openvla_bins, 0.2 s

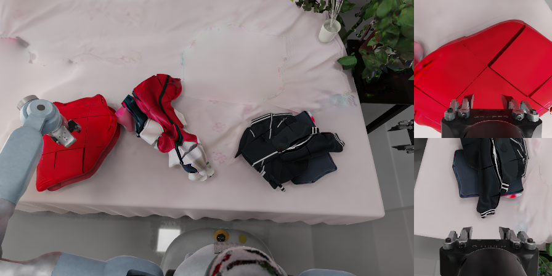R 578 2 840, -6 10 99, -23 -97 8, 49. L -512 -5 1032, -17 18 97, -70 67 -25, 50. Camera 1127, 0 -35 -94

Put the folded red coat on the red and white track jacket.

128 128 128 128 128 128 124 127 128 130 128 128 128 123
